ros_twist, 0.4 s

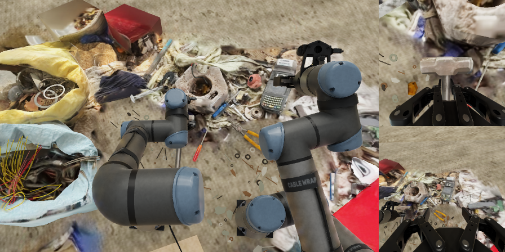R 374 -266 420, 48 0 -88, -1 -100 0, 88. L 345 106 35, 1 0 -100, 0 -100 0, 26. Camera -105 10 1211, 37 5 -93, 6 -100 -2

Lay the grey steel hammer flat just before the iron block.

right_twist: {linear: {x: 0.000, y: 0.000, z: 0.000}, angular: {x: 0.00, y: 0.00, z: 0.00}}
right_gripper: {position: 0.088}
left_twist: {linear: {x: -0.002, y: 0.001, z: -0.005}, angular: {x: 0.00, y: 0.00, z: 0.00}}
left_gripper: {position: 0.000}
